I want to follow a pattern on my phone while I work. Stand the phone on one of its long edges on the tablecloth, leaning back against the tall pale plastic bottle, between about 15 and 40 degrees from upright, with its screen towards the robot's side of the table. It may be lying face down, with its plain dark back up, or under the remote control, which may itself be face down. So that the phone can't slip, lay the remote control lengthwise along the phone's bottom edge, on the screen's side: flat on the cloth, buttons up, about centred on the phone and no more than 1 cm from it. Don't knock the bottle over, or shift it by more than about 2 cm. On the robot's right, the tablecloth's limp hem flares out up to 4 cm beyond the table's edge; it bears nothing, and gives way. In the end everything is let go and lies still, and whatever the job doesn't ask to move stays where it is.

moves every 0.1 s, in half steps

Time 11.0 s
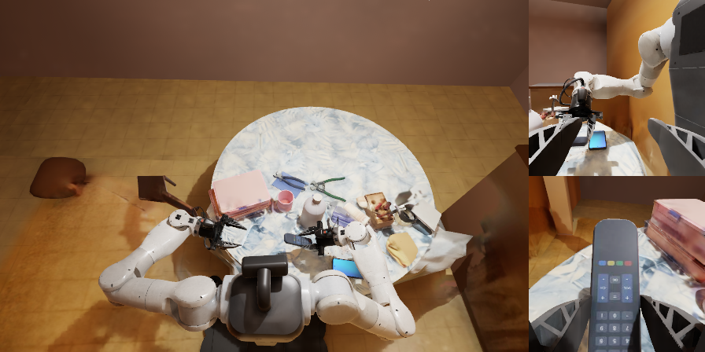C557 R538805362418557506501492600044e608769282 L479767351596492472472500404064e382745302

R581554530495490448490e562412571
R582558528493490446490
R576560528495490448490
R572562529496490452490
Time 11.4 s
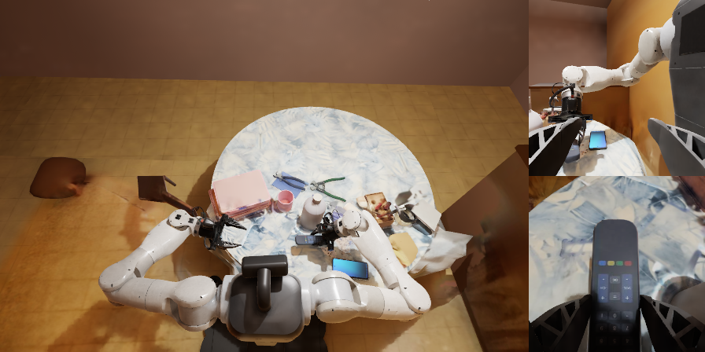C557 R555818367446584497491497600044e616756295 L479767351596492472472500404064e382745302

R551560524496494466490e500490548
R533558520497496480490e495504535
R518550514499498490490
R503540508
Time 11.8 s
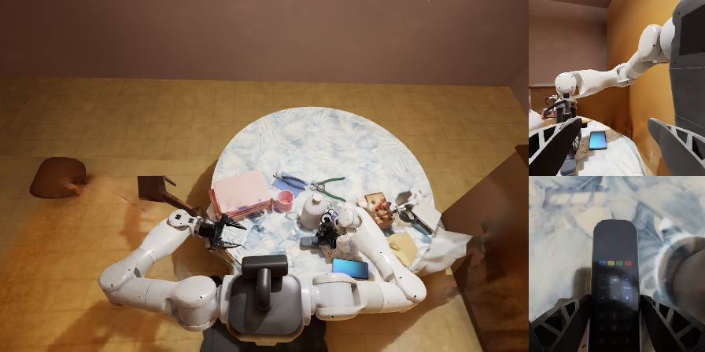C557 R561829371458590495488500599044e616757302 L479767351596492472472500404064e382745302

R499522504
R500508502
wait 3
R500502500
R500504500
R500506500
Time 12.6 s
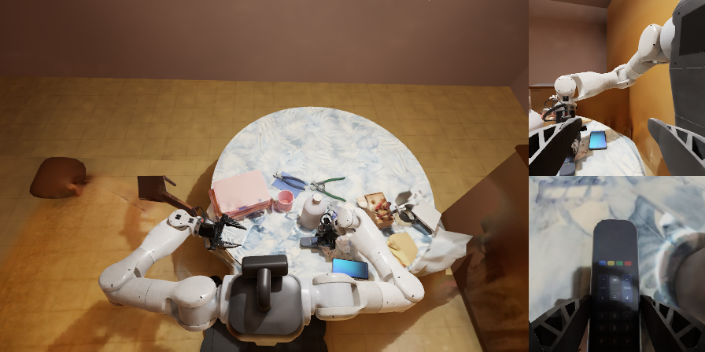C557 R561831371458590495489500599044e615759302 L479767351596492472472500404064e382745302

R500506500
R500506500e507484505
R500506500e507482507
R504506499
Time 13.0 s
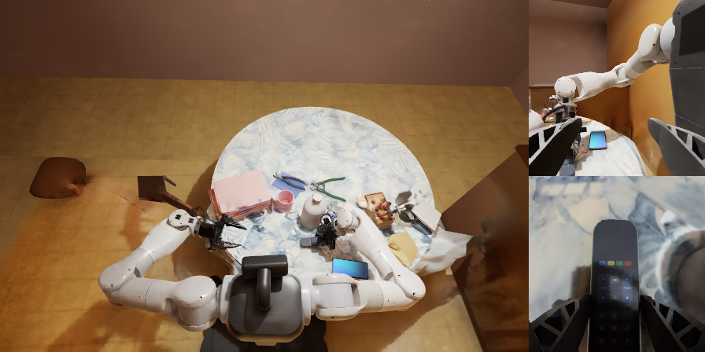C557 R561832371458590495489500599044e615757303 L479767351596492472472500404064e382745302

hold
R500504500
R500506500
R500506500
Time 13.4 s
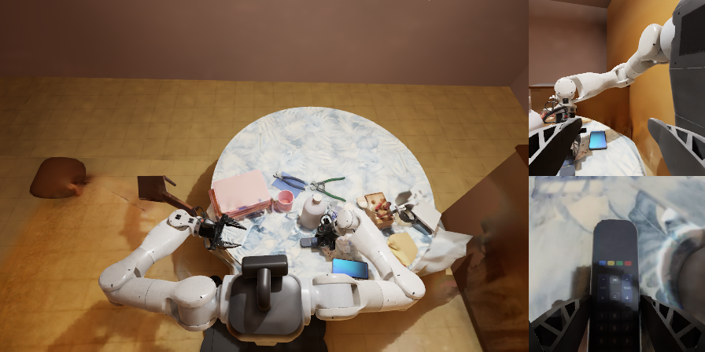C557 R561833371458590495489500599044e615757303 L479767351596492472472500404064e382745302

R500504500
R500506500e504490503
R500506500e504490503
R500500500
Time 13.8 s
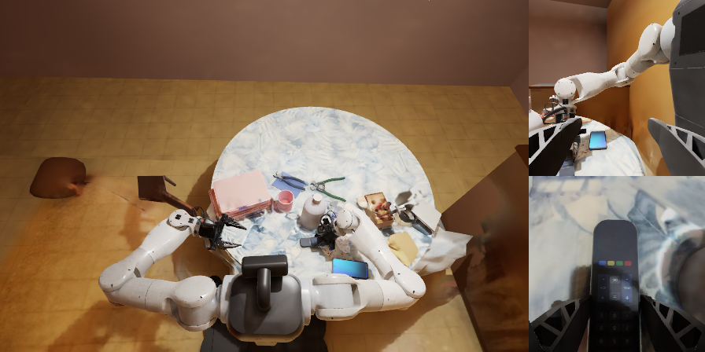C557 R561834371457590495488500599044e616756304 L479767351596492472472500404064e382745302

hold
hold
hold
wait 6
R500498500500500500518
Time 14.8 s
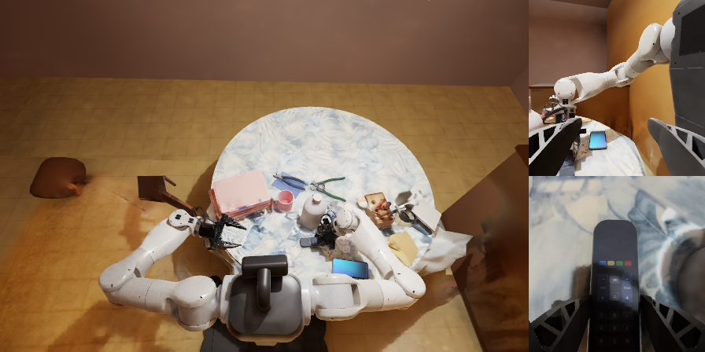C557 R561834371458590495489500599044e616756304 L479767351596492472472500404064e382745302

R500498500500500500518
R500500500500500500513
hold
hold
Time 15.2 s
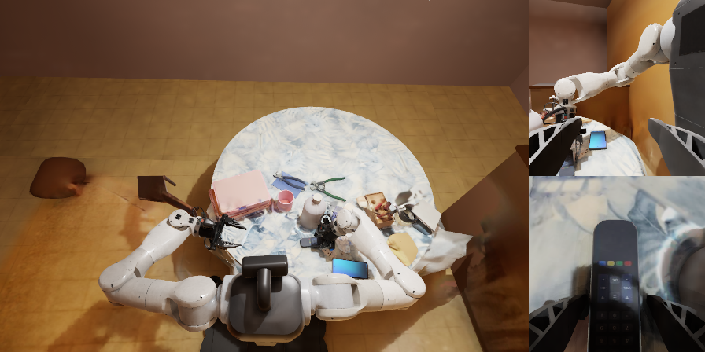C557 R561834371458590495489500599061e616755303 L479767351596492472472500404064e382745302

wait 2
R512476500
R523450503
R546440484506504497500
R563444457510508497500
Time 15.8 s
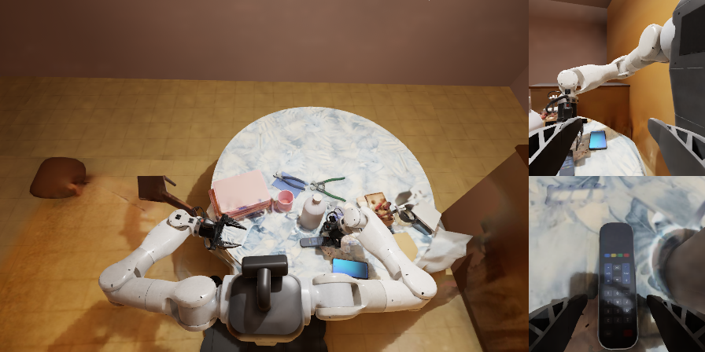C557 R568823370457590500492497600061e619741301 L479767351596492472472500404064e382745302

R572470430507510493521
R547496439501506492521
R554506422499508490511
R560502416509514495500
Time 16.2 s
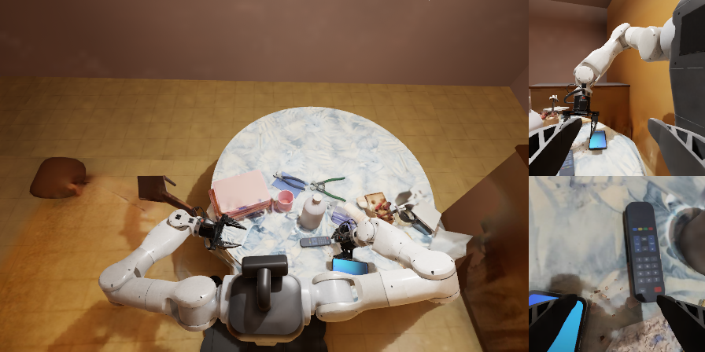C557 R577821360460592507497492600081e617706302 L479767351596492472472500404064e382745302

R576504401509518493500
R568512400507518493500
R562518407507518493500
R538530437504512497500
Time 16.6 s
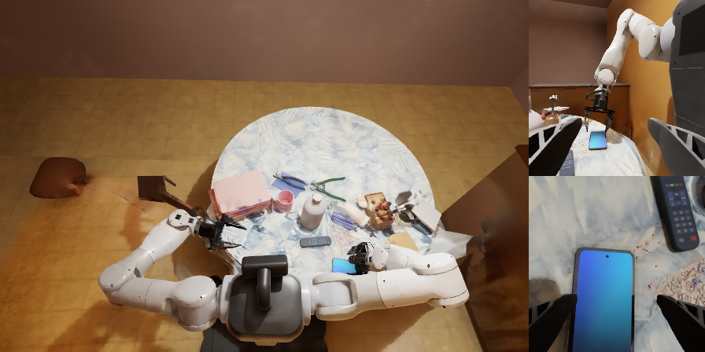C557 R592822342467592519509483598081e611691297 L479767351596492472472500404064e382745302

R520540465502506500500
R507526489
R503508494
hold
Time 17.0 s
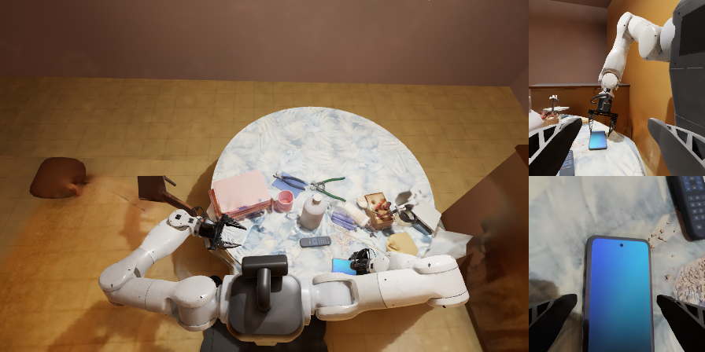C557 R594827338467592521512482598081e612694297 L479767351596492472472500404064e382745302

hold
R502502500
R502506502
R502506502
R502506500498498498500
R502506500
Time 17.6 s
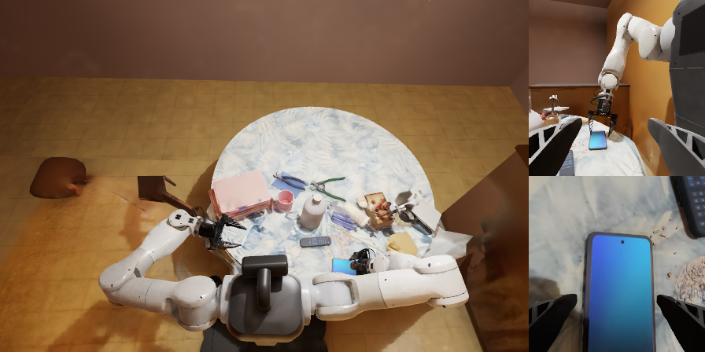C557 R595828338468593520511483598081e613695297 L479767351596492472472500404064e382745302

R500506502
R500506502
R502504502
R502504502
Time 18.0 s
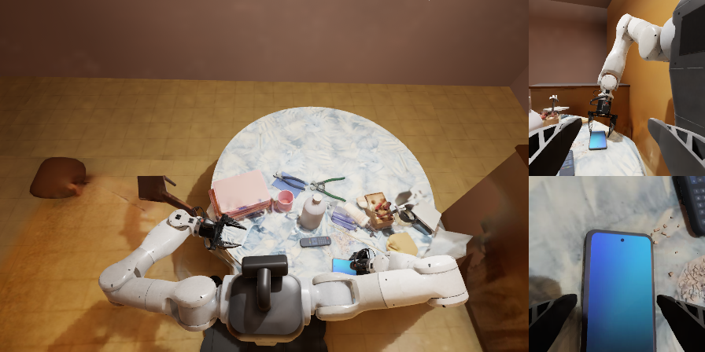C557 R595829338468593520511483598081e613696297 L479767351596492472472500404064e382745302

R500506500
R498506500
R500506500
R500506502
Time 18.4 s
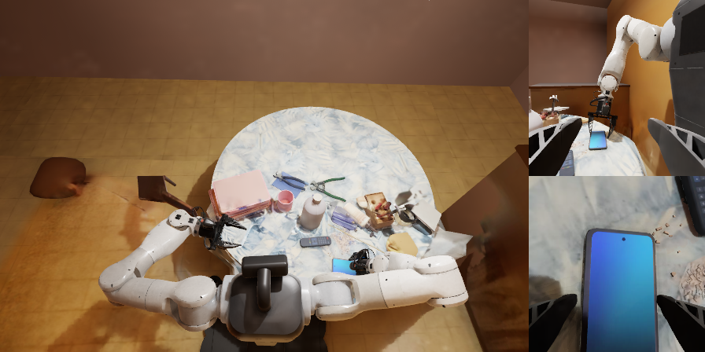C557 R595830338468593520511483598081e614697297 L479767351596492472472500404064e382745302

R500506502
R500504500
R500504500
R500506500
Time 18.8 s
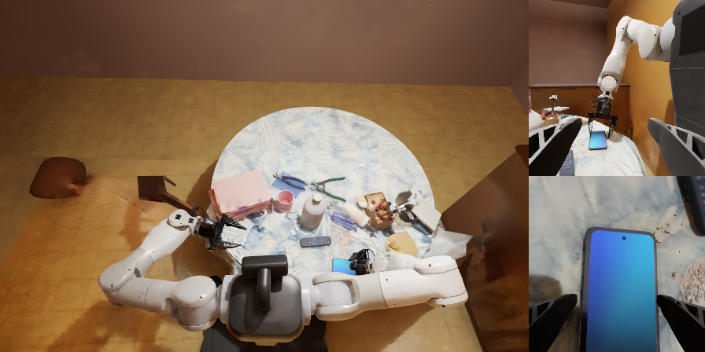C557 R595831338468593520511483598081e614698297 L479767351596492472472500404064e382745302

R500506500
R500506500
R502504500
R502504500
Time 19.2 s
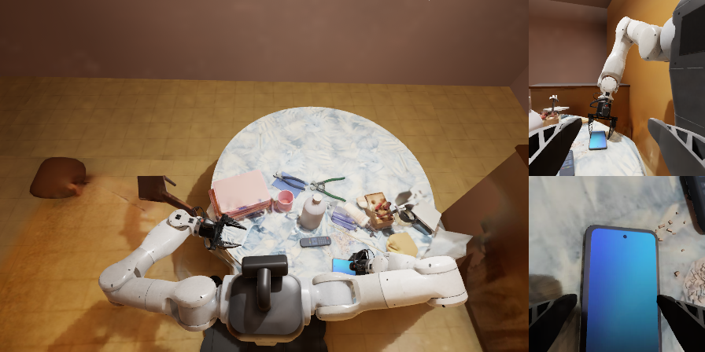C557 R595832338468593520511483598081e615698297 L479767351596492472472500404064e382745302

R500506502
R498506500
hold
R500504500
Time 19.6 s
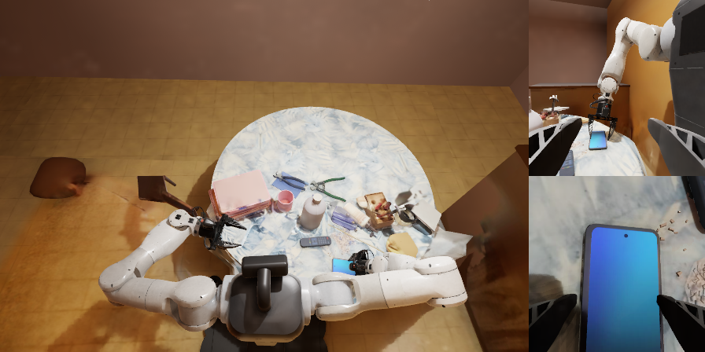C557 R595833338468593520511483598081e615699297 L479767351596492472472500404064e382745302

R500506500
R500500500
hold
R500498500
hold
R501498504
R499496506
R499496508
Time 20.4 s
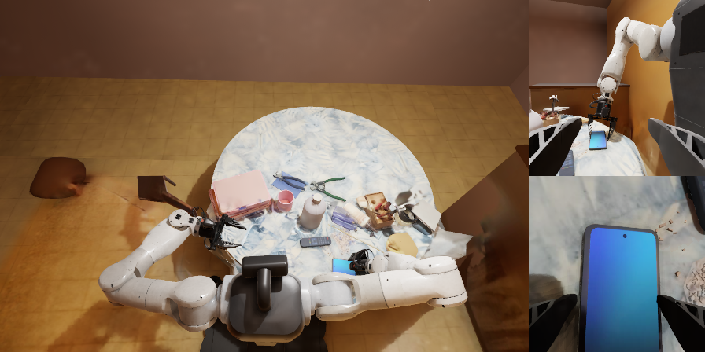C557 R595833338468593519511483598081e615699297 L479767351596492472472500404064e382745302

R501498510
R501500510498500500500
R501500510
R501500508
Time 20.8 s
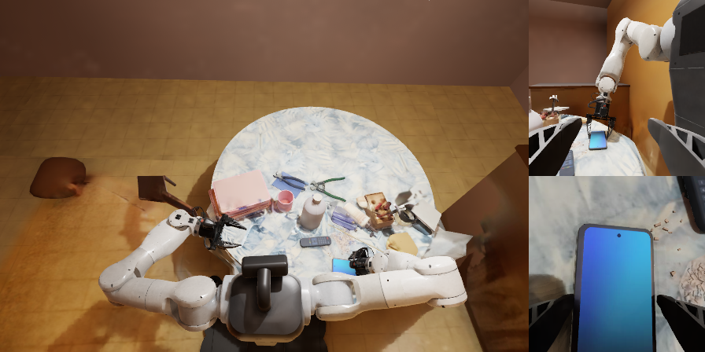C557 R595833340468593518510484598081e615700298 L479767351596492472472500404064e382745302

R501500506496500501500
R499502506492500501500
R499502508494500501500
R499502506
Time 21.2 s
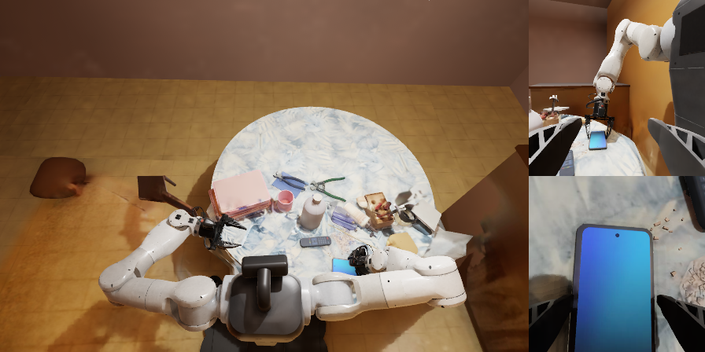C557 R595833341468593514510488599081e616701298 L479767351596492472472500404064e382745302

R501502506494500501500
R501504506490500501500
R501504508492500501500
R501502506494502501500
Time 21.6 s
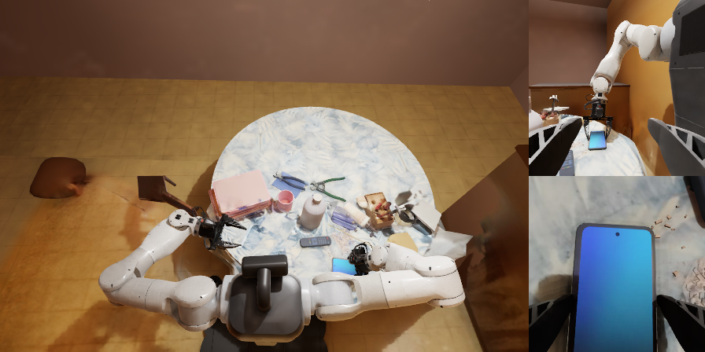C557 R595834341467594508510495599081e617703298 L479767351596492472472500404064e382745302

R501502508494502501500
R501502508492500501500
R501502508492500501500
R501502506496500501483
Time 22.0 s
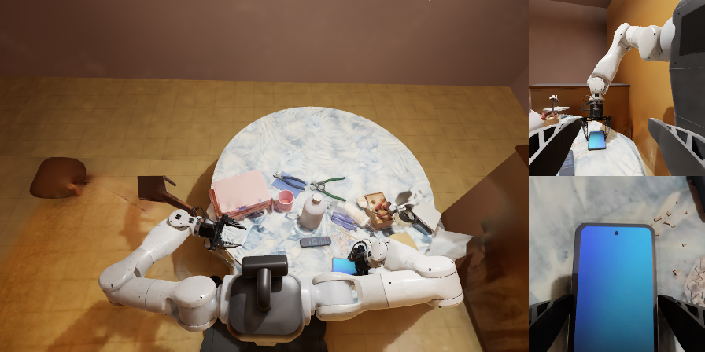C557 R595834342466594503511501599081e618705299 L479767351596492472472500404064e382745302

R499500504500500500483
R498500502502500500485
R500500502500500500485
R500500502500500500485
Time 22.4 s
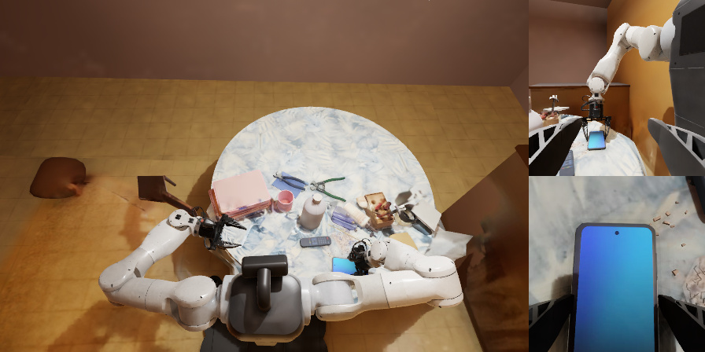C557 R595834342466594503510501599080e618706299 L479767351596492472472500404064e382745302

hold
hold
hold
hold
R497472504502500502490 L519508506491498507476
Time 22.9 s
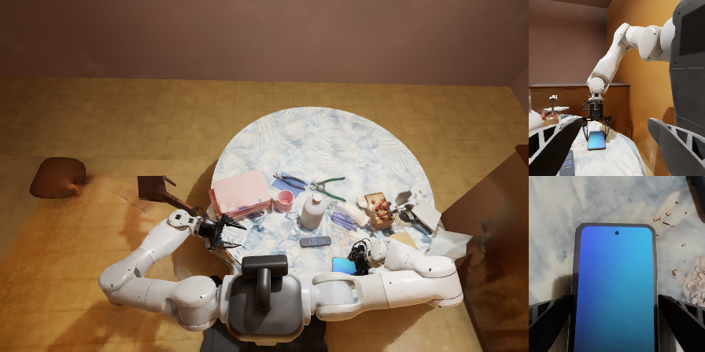C557 R595833342466594503511501599080e617704299 L479767352596492473473499404058e382745303

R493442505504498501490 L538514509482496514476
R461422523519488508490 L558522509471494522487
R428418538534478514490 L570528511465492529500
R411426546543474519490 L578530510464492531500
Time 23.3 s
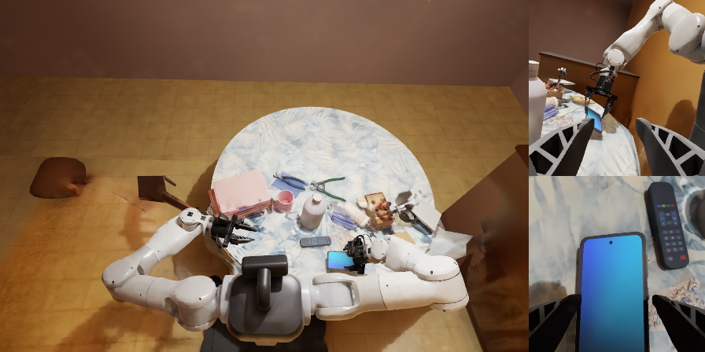C557 R586818349459590517501482598069e613695295 L492773355598505480482472406040e384746307

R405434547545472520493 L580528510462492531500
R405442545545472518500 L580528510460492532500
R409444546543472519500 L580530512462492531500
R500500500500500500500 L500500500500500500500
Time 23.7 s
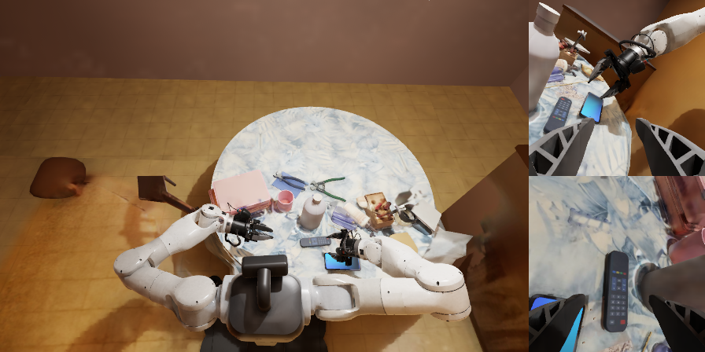C557 R569807358444577532487453588065e613694290 L506779358596521483497446416040e388750315

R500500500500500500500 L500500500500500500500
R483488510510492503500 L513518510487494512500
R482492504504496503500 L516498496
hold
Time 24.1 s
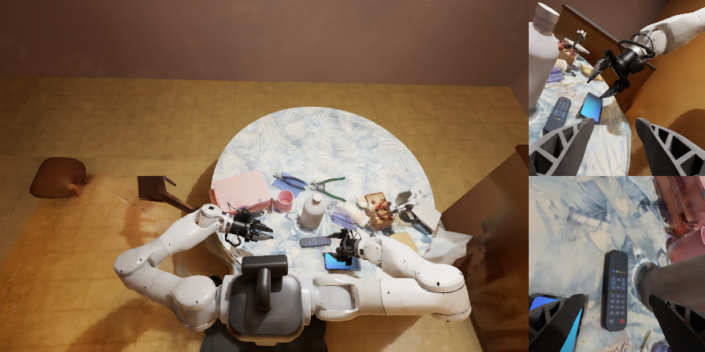C557 R569807358445577533487453588065e613695290 L507779358596521483497446416040e388750315

hold
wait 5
R511508494490502497517
R521518489477506493517
R535526489466510486510
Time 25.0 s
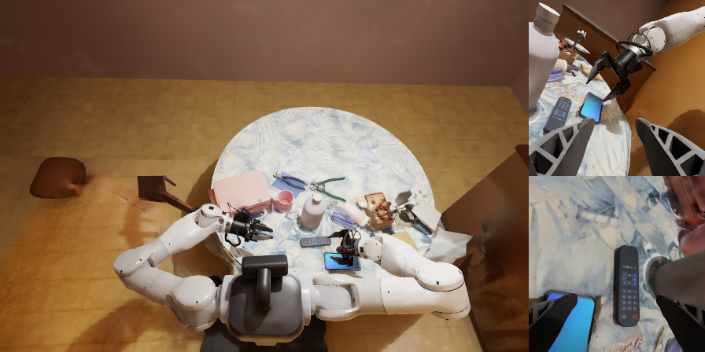C557 R572810356448582524489466593080e613696292 L506779358596521483497446416040e388750315

R541532487460512485500
R545536488455512484500
R547538488454512484500
R543540490458514485500
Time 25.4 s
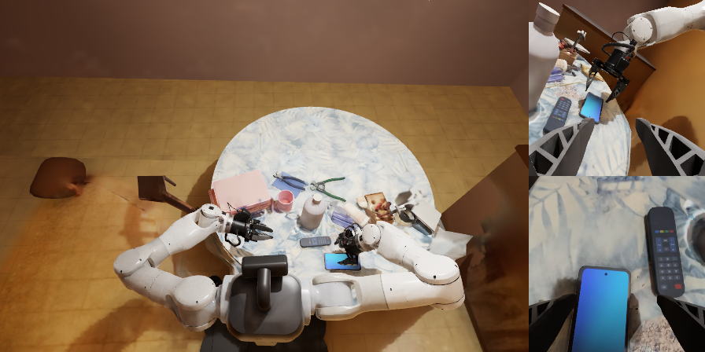C557 R580817352459591501494496600081e616701297 L506779358596521483497446416040e388750315

R541544491460514485500
R528548494473508491500
R514550502487504496500
R508530501496502499500
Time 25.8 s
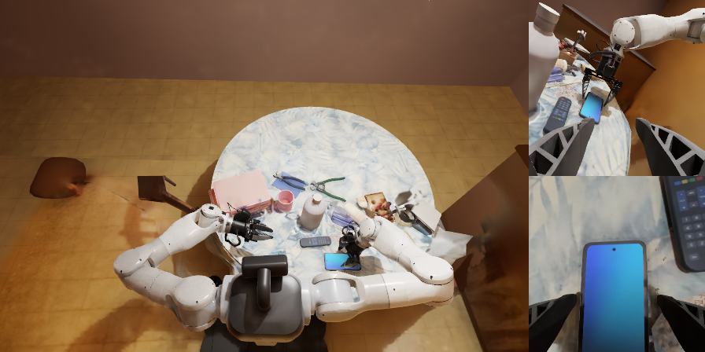C557 R585827350465592484501518598081e620716301 L506779358596521483497446416040e388750315

R502508502
R503500504
R502500500
hold
R504502501
